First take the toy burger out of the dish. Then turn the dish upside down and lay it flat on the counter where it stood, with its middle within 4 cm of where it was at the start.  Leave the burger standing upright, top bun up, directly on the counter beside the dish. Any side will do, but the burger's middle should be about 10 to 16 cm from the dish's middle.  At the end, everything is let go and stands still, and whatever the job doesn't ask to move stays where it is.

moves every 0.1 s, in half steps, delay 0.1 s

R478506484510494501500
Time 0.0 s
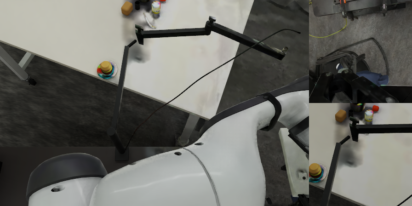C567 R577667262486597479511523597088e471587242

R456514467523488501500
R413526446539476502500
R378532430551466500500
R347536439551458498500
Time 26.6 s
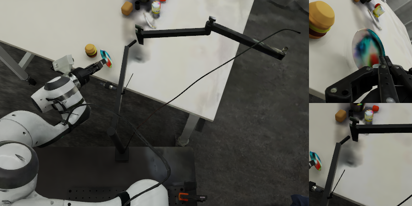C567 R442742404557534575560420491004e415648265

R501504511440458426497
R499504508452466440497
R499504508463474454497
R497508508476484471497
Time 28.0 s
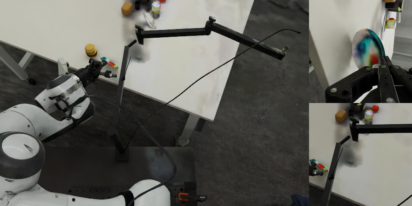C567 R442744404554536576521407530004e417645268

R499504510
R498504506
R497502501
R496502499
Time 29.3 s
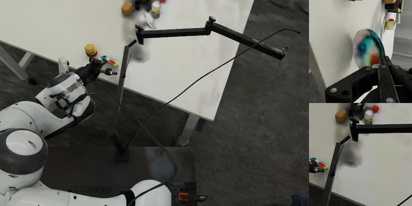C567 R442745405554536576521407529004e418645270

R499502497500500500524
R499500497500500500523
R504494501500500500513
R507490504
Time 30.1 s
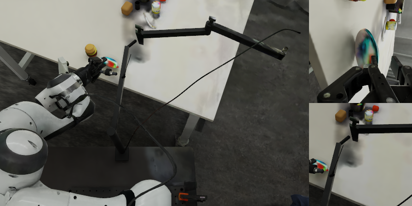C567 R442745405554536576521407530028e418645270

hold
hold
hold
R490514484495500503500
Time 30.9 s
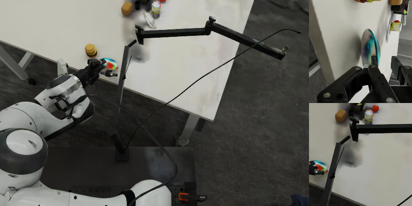C567 R439749402552542575523409535028e418644270

R487556475480504515500
R495548484484504511500
R497544489486504510500
R492530487491502508500
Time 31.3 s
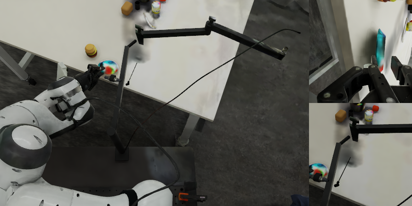C567 R438756398549551571528414542028e420642272

R485520482494502504500
R475510473
R470506463
R461484445498504499512
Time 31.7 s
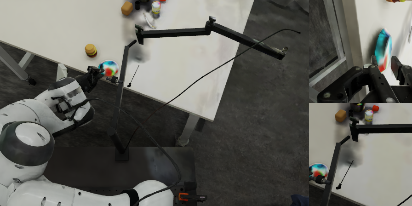C567 R435758396548553570530416544028e420641272

R456464429501504498512
R452440415501504498540
R451424406501504498540
R472440425499506497540
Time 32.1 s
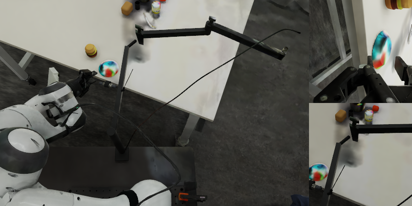C567 R427752388547553571530415544049e420635266

R494460449499506497539
R511482474499506497529
R519494487499506497520
R516500495501506496511
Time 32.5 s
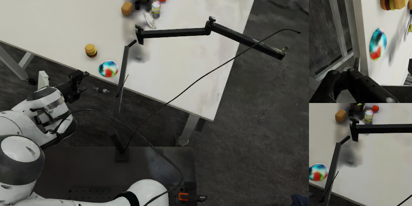C567 R424747382547554570531416545086e421629261

R512500496501504496500
R505500497
hold
hold
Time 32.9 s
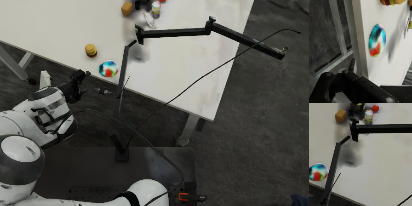C567 R426747382549554569531416544088e421628261

hold
R496502499
hold
hold
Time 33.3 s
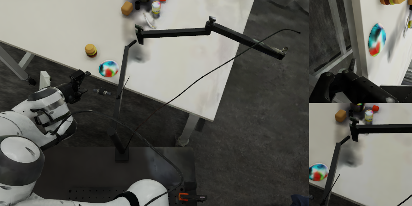C567 R426747382549553569530415544088e421628261

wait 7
R497498503
R497498503
R497498503
hold
hold
hold
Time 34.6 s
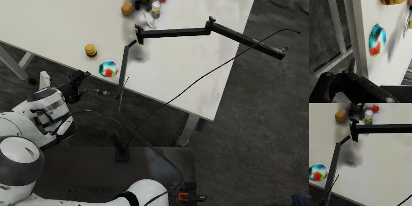C567 R426747382549553569530415544088e421629261

hold
hold
hold
hold
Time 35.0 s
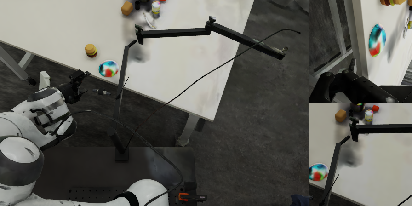C567 R426747382549553569530415544088e421629261

hold
hold
hold
hold
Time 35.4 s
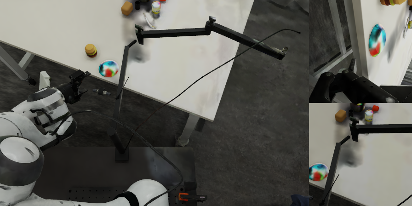C567 R426747382549553569530415544088e421629261

done
